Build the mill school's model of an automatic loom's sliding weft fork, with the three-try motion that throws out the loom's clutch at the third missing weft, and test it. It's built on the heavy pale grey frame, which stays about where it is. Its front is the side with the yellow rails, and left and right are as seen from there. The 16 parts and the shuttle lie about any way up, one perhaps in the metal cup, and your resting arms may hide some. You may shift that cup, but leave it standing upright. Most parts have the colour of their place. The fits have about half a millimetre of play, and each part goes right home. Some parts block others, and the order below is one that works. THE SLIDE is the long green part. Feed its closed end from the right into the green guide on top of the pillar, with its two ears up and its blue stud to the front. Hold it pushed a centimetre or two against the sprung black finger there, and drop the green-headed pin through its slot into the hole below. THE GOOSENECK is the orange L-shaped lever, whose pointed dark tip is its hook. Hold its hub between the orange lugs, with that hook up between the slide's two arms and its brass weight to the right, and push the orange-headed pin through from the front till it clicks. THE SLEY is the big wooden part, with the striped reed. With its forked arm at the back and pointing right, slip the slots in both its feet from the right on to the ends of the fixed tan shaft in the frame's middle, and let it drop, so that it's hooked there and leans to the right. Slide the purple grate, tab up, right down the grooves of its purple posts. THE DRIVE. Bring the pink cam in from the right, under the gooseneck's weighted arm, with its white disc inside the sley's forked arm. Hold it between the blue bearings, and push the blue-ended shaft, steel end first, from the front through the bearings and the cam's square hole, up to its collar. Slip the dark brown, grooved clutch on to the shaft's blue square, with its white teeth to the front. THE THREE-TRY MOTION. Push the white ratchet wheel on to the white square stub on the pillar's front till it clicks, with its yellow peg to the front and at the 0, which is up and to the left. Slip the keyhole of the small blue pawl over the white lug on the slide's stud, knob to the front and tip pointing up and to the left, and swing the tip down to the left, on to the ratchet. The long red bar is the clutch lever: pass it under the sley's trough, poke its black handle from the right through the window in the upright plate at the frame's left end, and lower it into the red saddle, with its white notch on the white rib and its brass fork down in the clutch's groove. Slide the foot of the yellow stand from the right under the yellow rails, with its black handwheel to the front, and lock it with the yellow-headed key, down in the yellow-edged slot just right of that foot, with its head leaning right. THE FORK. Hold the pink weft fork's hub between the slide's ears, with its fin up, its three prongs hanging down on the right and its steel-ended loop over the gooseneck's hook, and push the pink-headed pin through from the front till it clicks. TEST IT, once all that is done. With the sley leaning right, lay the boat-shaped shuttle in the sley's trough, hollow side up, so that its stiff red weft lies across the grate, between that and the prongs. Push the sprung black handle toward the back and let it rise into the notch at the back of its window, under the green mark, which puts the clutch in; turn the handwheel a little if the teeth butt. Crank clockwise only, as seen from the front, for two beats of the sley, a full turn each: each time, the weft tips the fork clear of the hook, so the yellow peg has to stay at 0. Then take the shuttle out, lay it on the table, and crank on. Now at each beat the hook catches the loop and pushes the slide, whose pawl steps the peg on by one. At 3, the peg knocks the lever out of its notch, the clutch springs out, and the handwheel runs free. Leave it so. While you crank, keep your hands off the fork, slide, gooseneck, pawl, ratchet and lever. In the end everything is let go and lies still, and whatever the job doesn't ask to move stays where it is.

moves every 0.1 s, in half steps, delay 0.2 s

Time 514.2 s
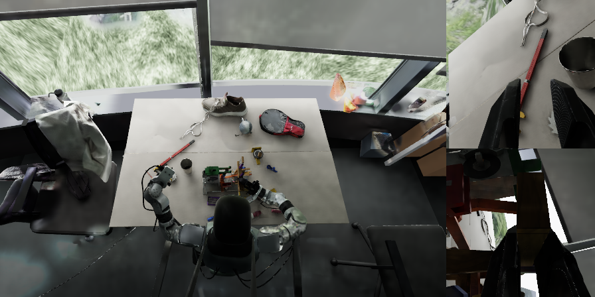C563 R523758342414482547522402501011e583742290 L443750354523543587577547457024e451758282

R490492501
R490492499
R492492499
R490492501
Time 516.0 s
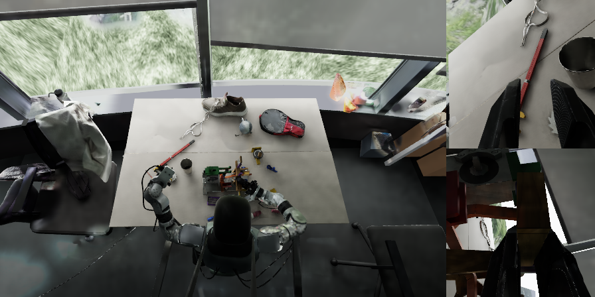C563 R521757342414481547522403501011e582743290 L443750354523543587577547457024e451758282

R504502498
hold
hold
hold
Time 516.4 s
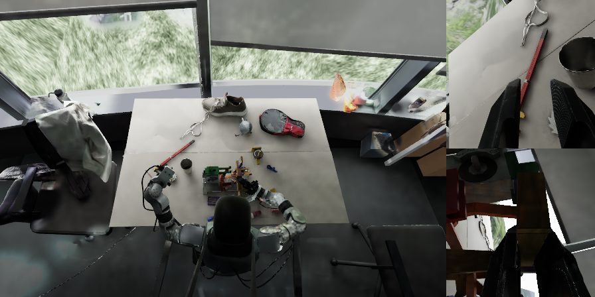C563 R522757342414480547523403500011e582743290 L443750354523543587577547457024e451758282

hold
R498502498
R496502498500500496491
R494502499
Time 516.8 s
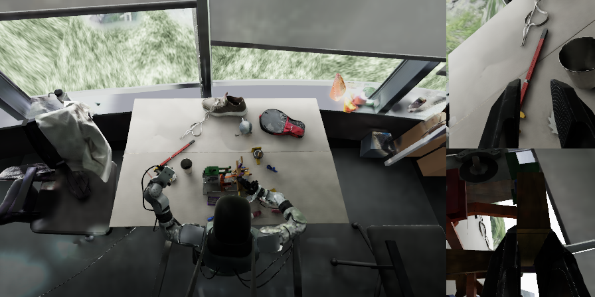C563 R522757341414480546522402500011e583743290 L443750354523543587577547457024e451758282

R492500497
R492498499
R490496499
R490494499
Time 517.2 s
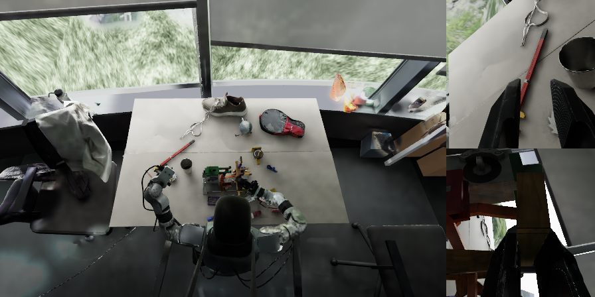C563 R521758341413483546519402500011e583743290 L443750354523543587577547457024e451758282

R490494499
R490494499499500506491
R488494499499500506491
R490494499
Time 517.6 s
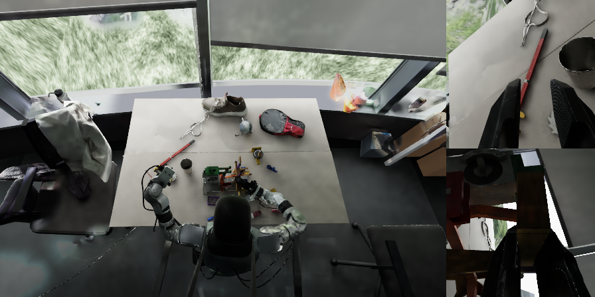C563 R520757341413483546519402500011e583743290 L443750354523543587577547457024e451758282

R494496499
R496496498
R496496500
R496496500
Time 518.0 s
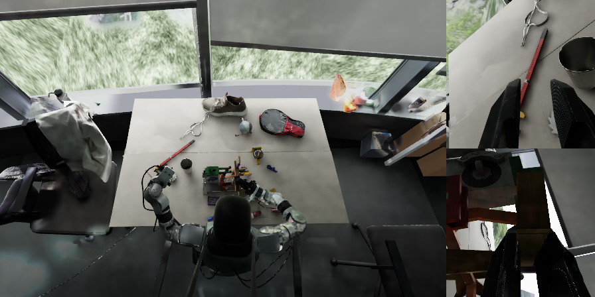C563 R519757341413483546520402500011e582743290 L443750354523543587577547457024e451758282

R496496500
R498496498
hold
hold
hold
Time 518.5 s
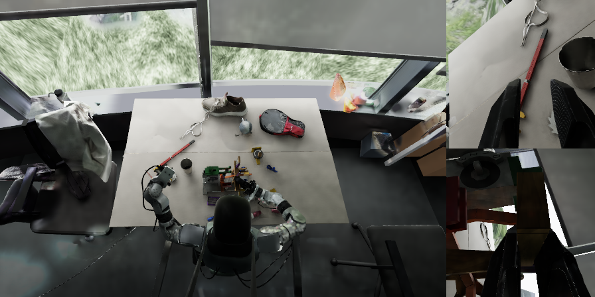C563 R519757341413482547521402501011e582743290 L443750354523543587577547457024e451758282

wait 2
R498502498
R498506498
R498508496502498500491
R498512496
R496514496
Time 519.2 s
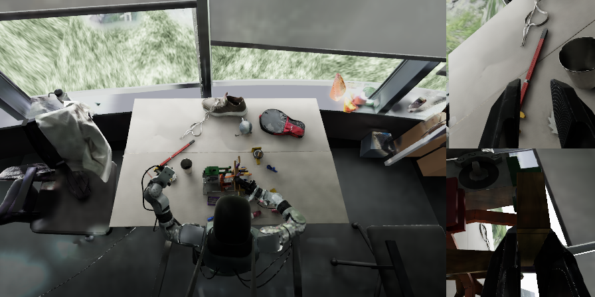C563 R519757341414481547522402500011e582744290 L443750354523543587577547457024e451758282

R496514496
R502510498499498508491
R508508499499498514491
R506508499499498512491
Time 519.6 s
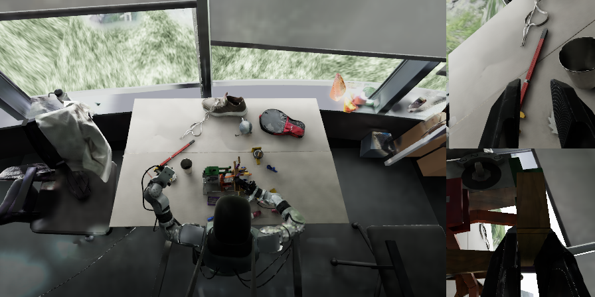C563 R519758341414480546522403500011e581744290 L443750354523543587577547457024e451758282

R500508498
R498510496500498498491
R495514494497498494491
R495514494497498494491
